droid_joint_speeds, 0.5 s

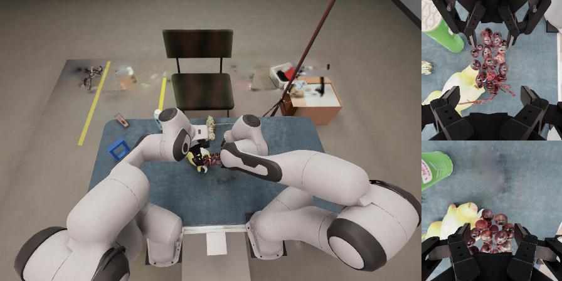R joints 36 -35 -8 -167 14 139 63, 283 -49 211, -1 28 -96, -100 0 1, 60. L joints -24 -41 -3 -162 -23 126 31, 284 46 267, -1 -32 -95, -100 -2 2, 85. Camera -134 31 1109, 51 -3 -86, -5 -100 0

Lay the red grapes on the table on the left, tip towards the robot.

[0.00, 0.00, 0.02, 0.00, 0.00, 0.00, 0.02, 0.76, 0.03, -0.01, -0.04, -0.01, -0.02, 0.01, 0.04, 0.00]
